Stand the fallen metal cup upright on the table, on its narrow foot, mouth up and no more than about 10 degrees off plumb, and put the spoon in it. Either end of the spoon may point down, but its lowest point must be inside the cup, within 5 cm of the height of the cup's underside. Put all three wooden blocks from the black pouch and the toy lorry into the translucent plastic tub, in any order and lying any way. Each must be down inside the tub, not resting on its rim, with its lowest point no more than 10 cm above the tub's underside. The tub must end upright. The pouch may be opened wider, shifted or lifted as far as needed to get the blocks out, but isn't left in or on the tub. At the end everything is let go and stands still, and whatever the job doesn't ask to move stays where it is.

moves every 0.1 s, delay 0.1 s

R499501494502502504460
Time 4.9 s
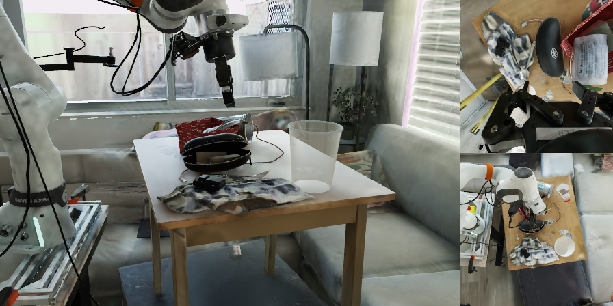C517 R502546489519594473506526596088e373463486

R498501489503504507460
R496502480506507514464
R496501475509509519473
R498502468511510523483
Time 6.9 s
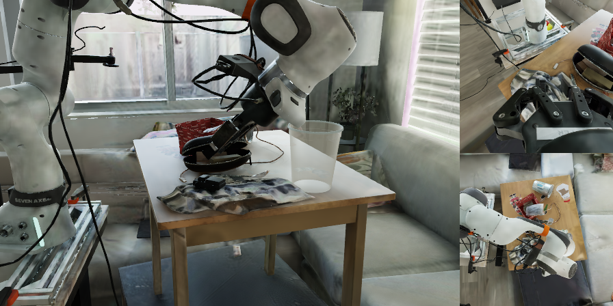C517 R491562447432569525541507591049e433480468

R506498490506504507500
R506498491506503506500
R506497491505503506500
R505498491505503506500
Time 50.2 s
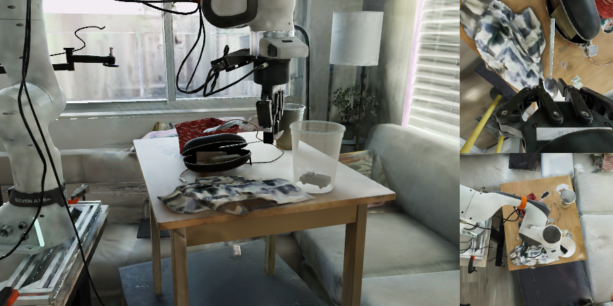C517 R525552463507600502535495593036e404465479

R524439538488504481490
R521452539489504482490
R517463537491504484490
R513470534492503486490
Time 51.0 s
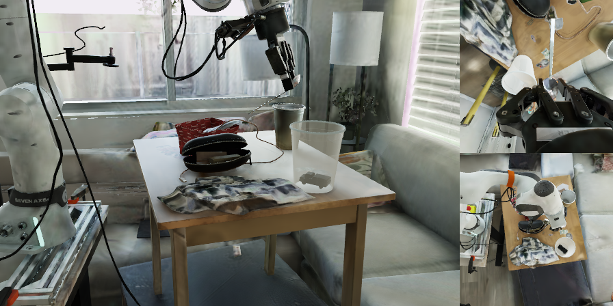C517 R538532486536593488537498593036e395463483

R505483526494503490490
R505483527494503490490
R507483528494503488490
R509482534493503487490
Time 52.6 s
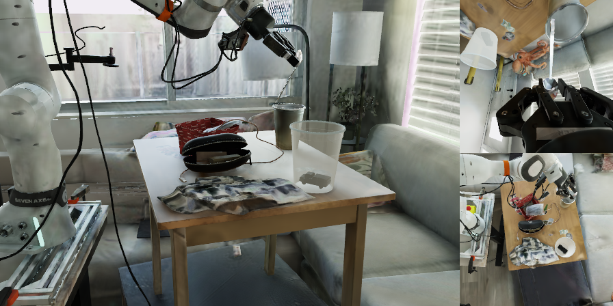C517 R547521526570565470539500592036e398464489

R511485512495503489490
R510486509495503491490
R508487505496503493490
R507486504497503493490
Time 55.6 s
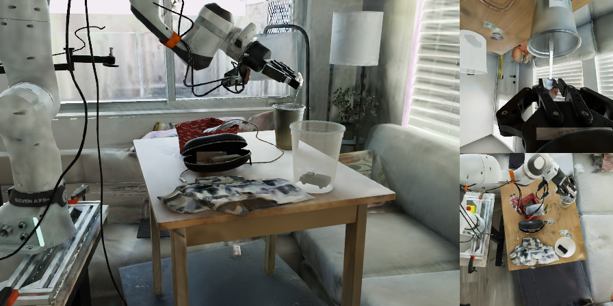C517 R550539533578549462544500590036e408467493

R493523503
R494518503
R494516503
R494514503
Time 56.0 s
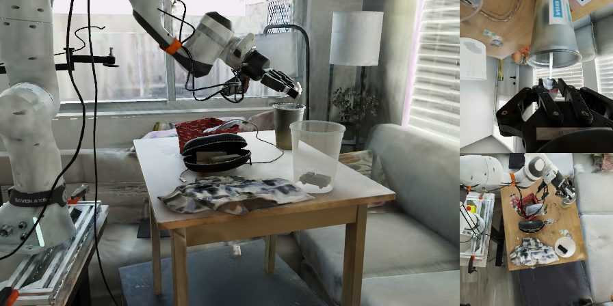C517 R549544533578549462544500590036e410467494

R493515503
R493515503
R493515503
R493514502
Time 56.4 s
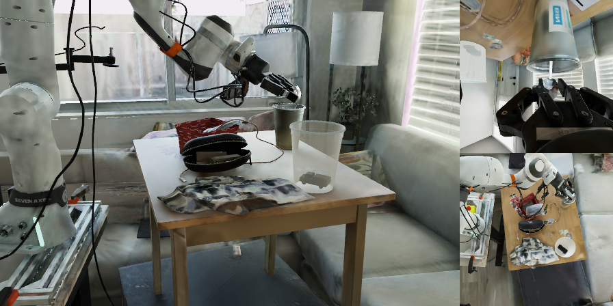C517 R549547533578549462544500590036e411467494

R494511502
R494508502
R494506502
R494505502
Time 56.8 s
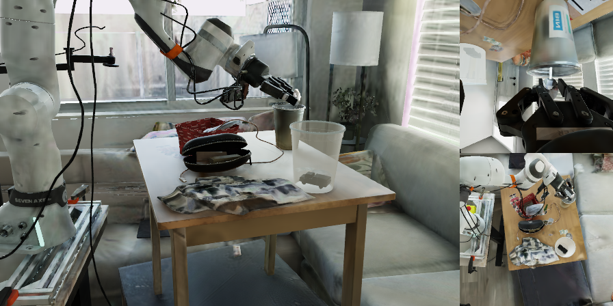C517 R549548533578549462544500590036e412468494

R494505502
R494504501
R496502500500499501514
R497499498500499500510
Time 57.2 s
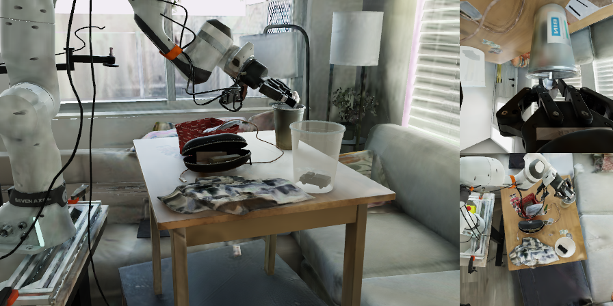C517 R548550534578550463543500590036e412468494

R498497498500500500510
R498497498
R498498498
hold
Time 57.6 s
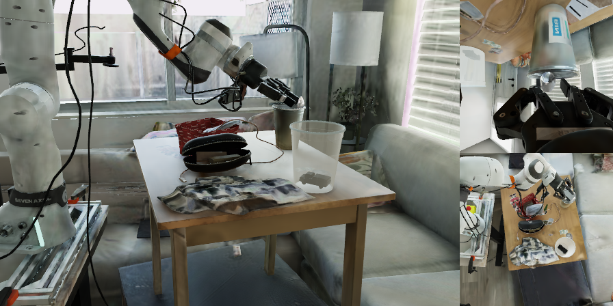C517 R548549534579550464542499591047e411467494

hold
hold
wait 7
R493492504
R486484508
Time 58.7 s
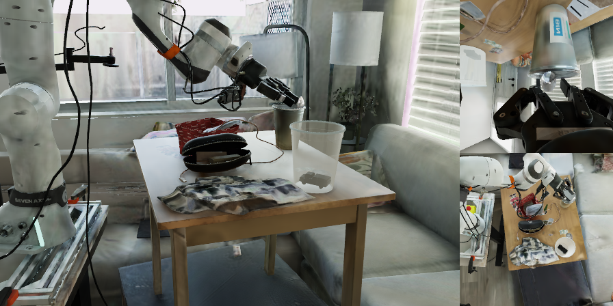C517 R547549534578550464543499590047e409467494

R478472507501498503462
R471464504501496506462
R473465495503493512465
R476469488505490516475
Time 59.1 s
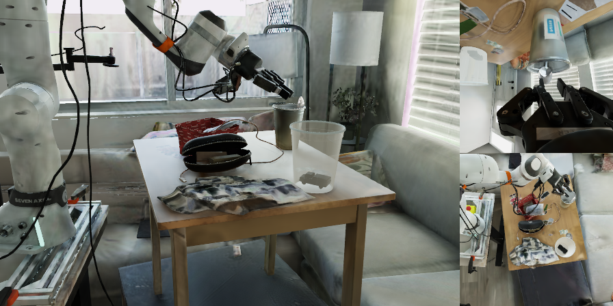C517 R541542537576557468541497591024e403465492

R481476479507489519484
R484481474508488519494
R484487471508487519500
R482491470508486519500
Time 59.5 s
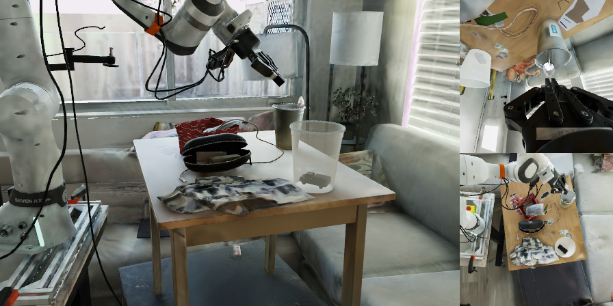C517 R537535531565574482532495595008e393463488

R480496470508485519500
R478499471508484519500
R475502470508483519500
R472505469508483519500
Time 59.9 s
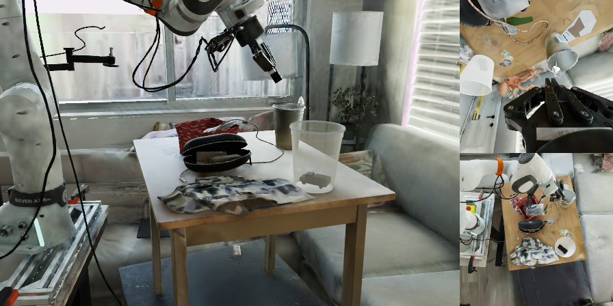C517 R533533521551586500520488597008e388462484

R469507468508483520500
R467509468509482520500
R467510469510483518500
R469510469511483515500
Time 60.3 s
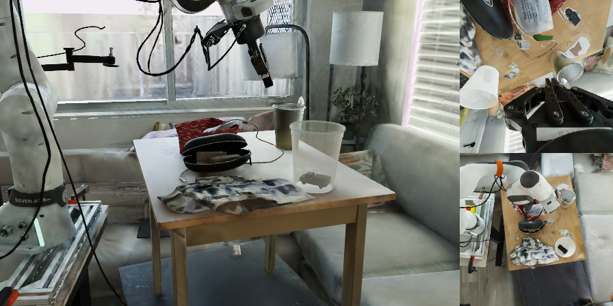C517 R524535509533593516509480598008e385462480

R475508476509486511500
R475509477510487510500
R473511477511487510500
R473512477511487509500
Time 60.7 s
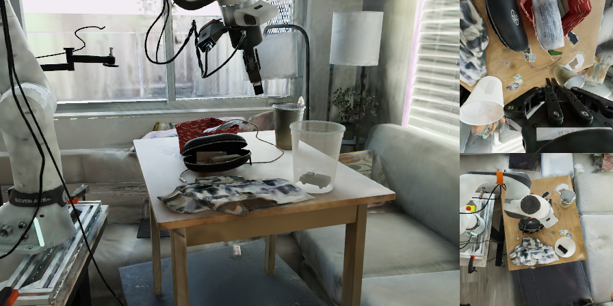C517 R518539500522593530500469595008e384463476

R471514474512487509500
R470516473512487509500
R471516474512487508500
R472520474512488507500
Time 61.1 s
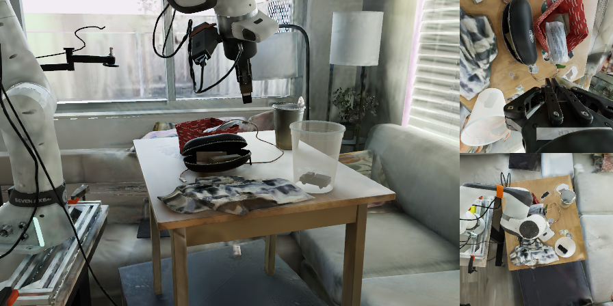C517 R510543490511589544492457590008e384463473

R472523474513488507500
R473525475512489507500
R472528475513490506500
R472530477514492504500
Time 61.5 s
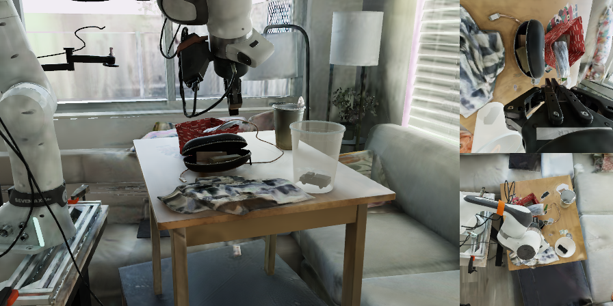C517 R502549483502583556487444582008e386463471

R471532477515493503500
R478524484511494503500
R479522486511495502500
R480520488510495502500
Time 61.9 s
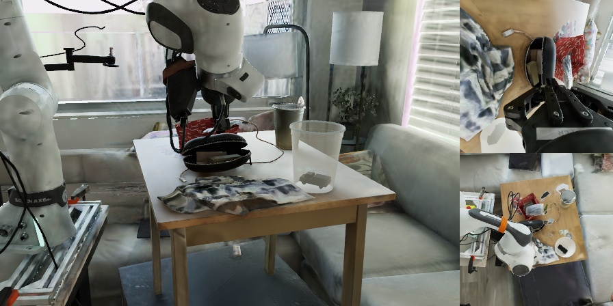C517 R495557476499575567484434573008e390463471

R480521488510495502500
R481520488509495502500
R484517490508496502500
R489511494506496502500
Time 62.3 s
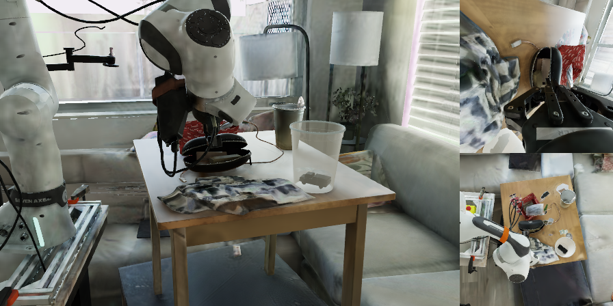C517 R490563473497568573482428567008e394464470

R491509495505496502500
R492507496504497502500
R492507495504497502500
R491507494505497502500
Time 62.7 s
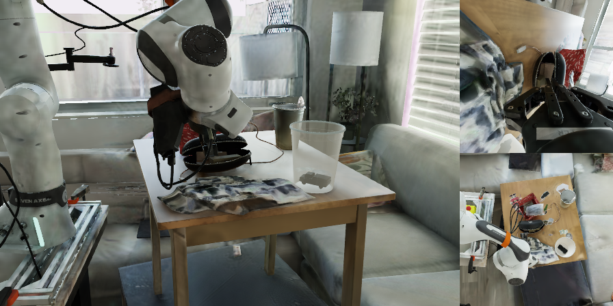C517 R488566472496566575481426564008e397464471

R491507494505497502500
R491507494505497503500
R492506495504497503500
R495503496503498502500
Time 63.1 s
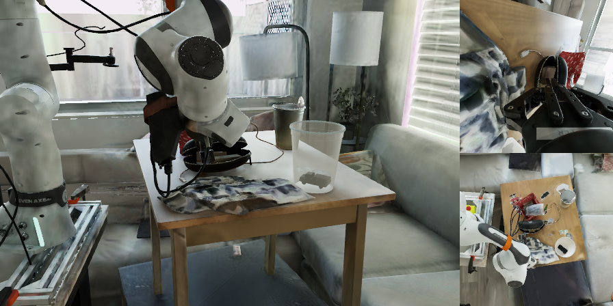C517 R486568471494563577481423561008e399465471

R497501497502498502500
R497499497502498502500
R497499497502498502500
R497499497502498502500
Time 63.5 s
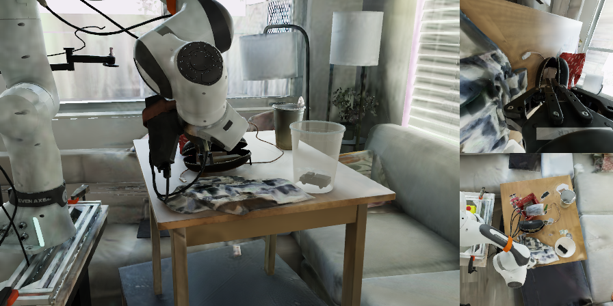C517 R485568471494562578481423560008e400465471

R499500497
R501500498
hold
hold
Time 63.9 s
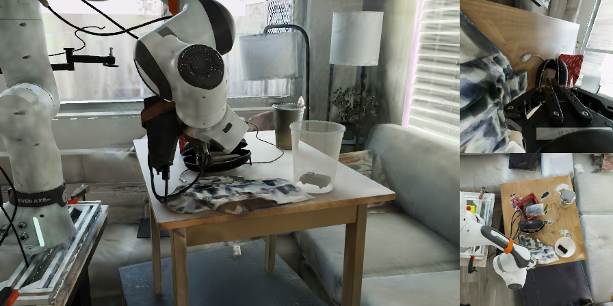C517 R485568470493561579481422559008e402465471

hold
hold
hold
hold
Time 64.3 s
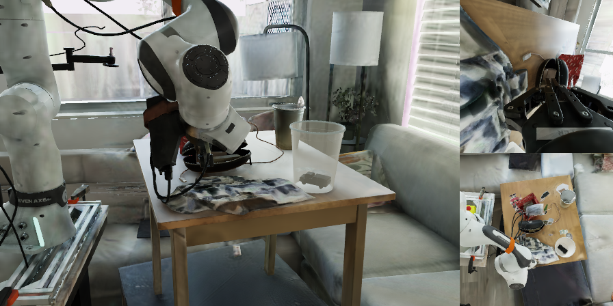C517 R485568470492561578481422559008e403465471

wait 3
R499505509
R498512517499500500500
R497518523
R497522524
R497518519
R498516516
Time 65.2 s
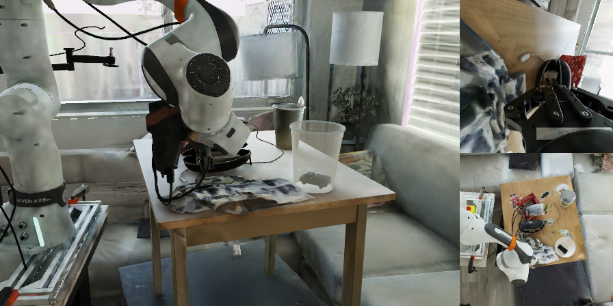C517 R485572476490561579481421559008e403465472

R498514515
R499512513
R499509511
R499506507
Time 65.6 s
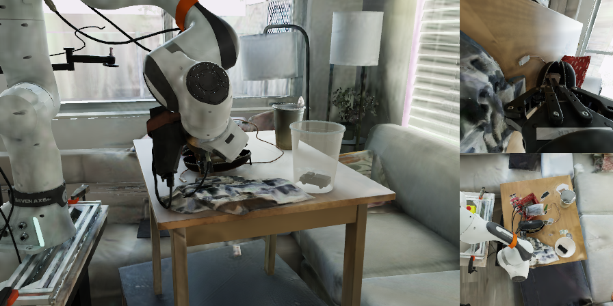C517 R484575479490561579482421559008e403465472

R499505505
R499505505
R499504507498501499508
R498502508498501499508
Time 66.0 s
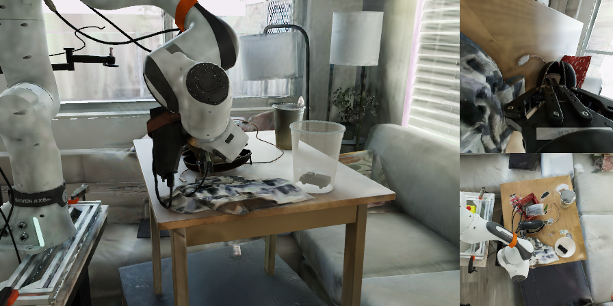C517 R484575479491561579481421559011e403465472

R497500508499501500515
R497500507499501501510
R497499506499501501518
R497500505498501502511
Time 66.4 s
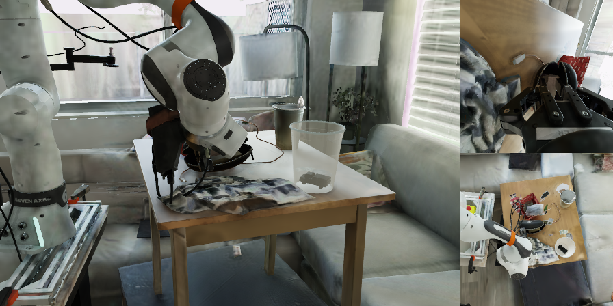C517 R484574481492561579479422559028e400465472

R497500504498501502520
R498501503498501503511
R498501502498501503522
R498501501498501503513
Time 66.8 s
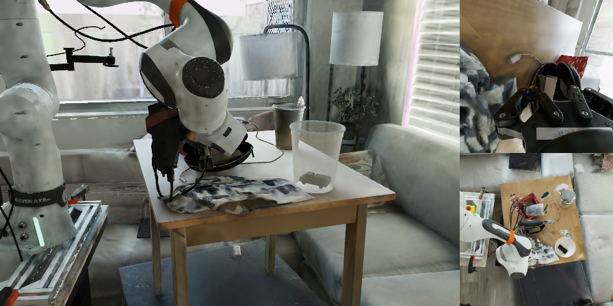C517 R484573482492561579479422558048e399464472

R498502500498501503521
R498502499498501503513
R497502499498501503518
R497503499498501503512
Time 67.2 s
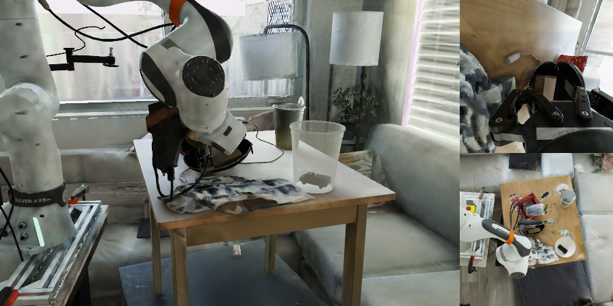C517 R484572482492561579479422558069e399464472

R497504499498501503508
R497503499
hold
hold
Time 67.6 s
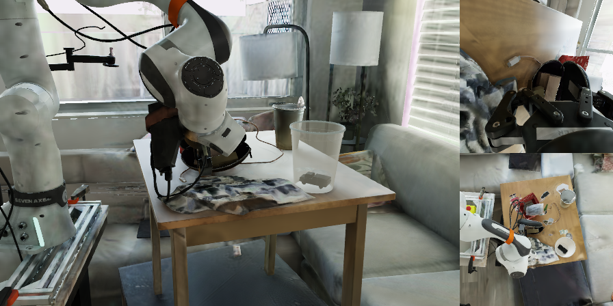C517 R483573482492562578482422560078e398464472

hold
R500498499
R501498499
R501498499
R501498499
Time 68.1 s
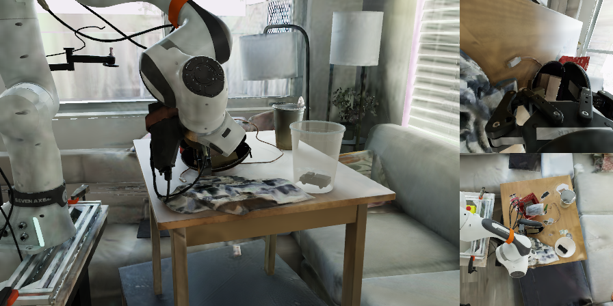C517 R483574482491562578482422560078e398464472

R501498499
hold
hold
hold
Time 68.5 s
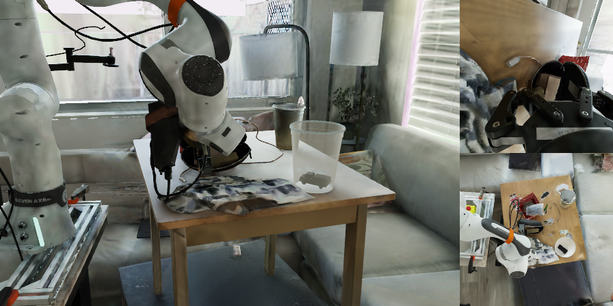C517 R483573482491562578482422560078e398464472

hold
hold
R501492492
R502484484
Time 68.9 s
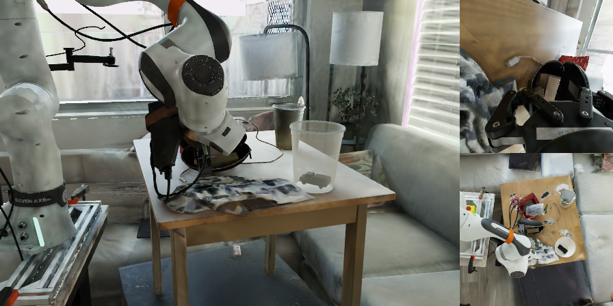C517 R484573482492562578482422560078e398464472

R504480482498501497460
R505478483496502494460
R505482489493505490461
R505487493489508486471
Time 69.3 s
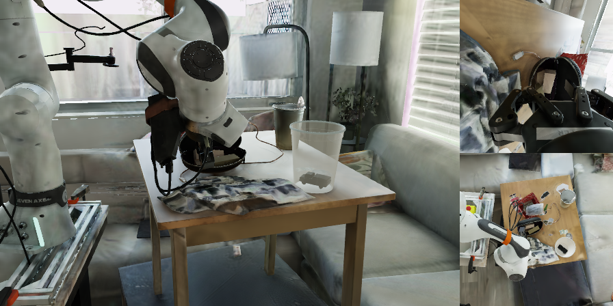C517 R486568476496567574479427565055e393464471

R504491498487510483480
R501492503487510481490
R499493504487510481500
R498494503487510481500
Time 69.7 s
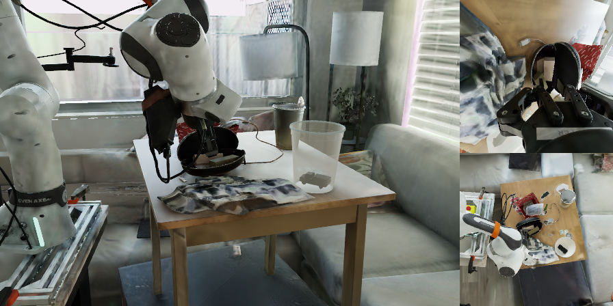C517 R491566474516576563474441577035e378464469

R495497503490507487500
R495499503490507487500
R497500500489508487500
R497502499489507488500
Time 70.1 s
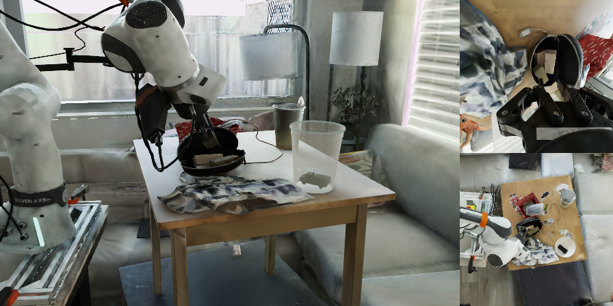C517 R493563474533578553473454585035e365466469

R496503500491506490500
R494504500494504494500
R493505499496502497500
R493505498
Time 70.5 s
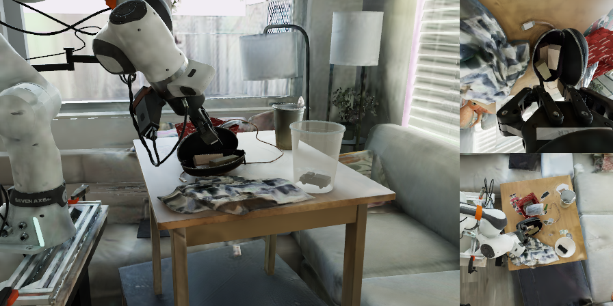C517 R494563475542578546473463589035e359468470

R493506498
R494506498
R494507498
R495506498
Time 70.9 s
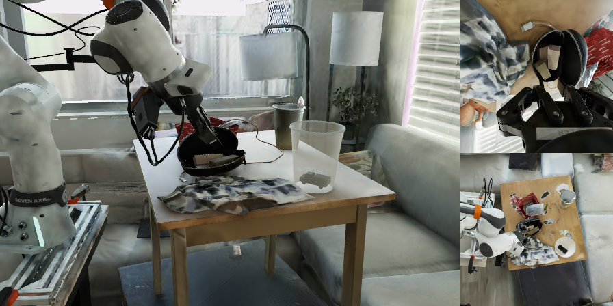C517 R493563474542579545474463589035e357468470

R497504499
R498502499
hold
hold
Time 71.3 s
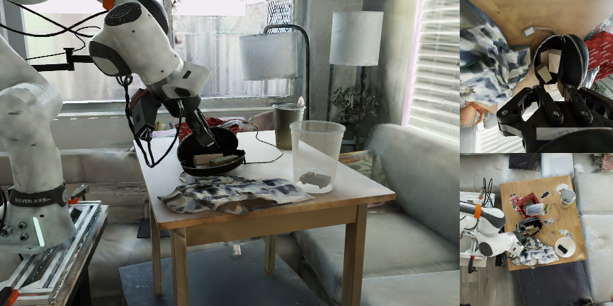C517 R492564474542579544474464590035e357468471

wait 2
R501500501497496499500
R502501501495493499500
R503502502490488498500
R504503503486484498500
